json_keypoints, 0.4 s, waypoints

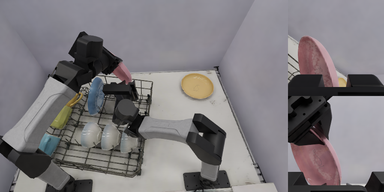R 358 15 283, 98 -15 13, -16 -98 13, 39. L 398 47 370, 86 -26 -44, 19 -64 74, 8. Camera -105 -21 844, 57 -3 -82, -6 -100 0
{"right": {"points": [239.9, 33.0, 267.9, 362.5, 44.4, 279.3, 352.8, -13.7, 286.7]}, "left": {"points": [294.5, 78.2, 422.3, 400.5, 38.3, 380.0, 395.3, 56.4, 359.3]}}

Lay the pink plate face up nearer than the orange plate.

{"right": {"points": [254.3, 27.0, 273.9, 376.9, 38.3, 285.2, 367.3, -19.8, 292.1]}, "left": {"points": [294.4, 78.3, 422.2, 399.6, 41.0, 376.9, 395.9, 53.9, 362.1]}}
